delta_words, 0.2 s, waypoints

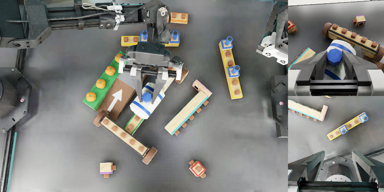R 234 486 247, -19 98 8, 42 1 91, 49. L -18 625 156, -13 54 -83, -99 -3 13, 24. Camera 774, -4 97 25, 100 4 0

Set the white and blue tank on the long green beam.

R right 0 tipaway 0 open 1 L right 1 away 1 tipaway 0 close 24
